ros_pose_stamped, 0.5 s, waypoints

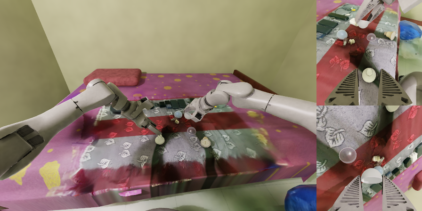R 712 -177 112, 60 19 -78, 33 83 46, 61. L 584 34 102, 22 -57 -79, -91 -41 4, 63. Base. Camera 44 24 615, 84 0 -54, 0 -100 0
right_pose: {position: {x: 0.7119, y: -0.1769, z: 0.1121}, orientation: {x: 0.238, y: 0.913, z: 0.176, w: 0.283}}
right_gripper: {position: 0.0605}
left_pose: {position: {x: 0.5838, y: 0.0342, z: 0.1024}, orientation: {x: 0.798, y: -0.511, z: 0.258, w: 0.191}}
left_gripper: {position: 0.0631}
base: {forward: 0.0000, left: 0.0000, turn_left: 0.000}

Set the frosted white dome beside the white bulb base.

right_pose: {position: {x: 0.6946, y: -0.1554, z: 0.1213}, orientation: {x: 0.339, y: 0.864, z: 0.324, w: 0.182}}
right_gripper: {position: 0.0568}
left_pose: {position: {x: 0.5950, y: 0.0220, z: 0.1179}, orientation: {x: 0.798, y: -0.446, z: 0.281, w: 0.292}}
left_gripper: {position: 0.0686}
base: {forward: -0.0002, left: -0.0002, turn_left: 0.000}
